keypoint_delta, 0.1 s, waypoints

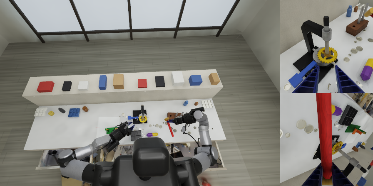R 247 1154 353, -73 68 -1, -60 -65 -46, 17. L -64 1131 328, 67 38 64, 69 0 -72, 30. Camera 1317, 0 87 49, 100 0 0

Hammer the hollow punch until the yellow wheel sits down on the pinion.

R542515490524515498541543510 L499499501501500500501501500
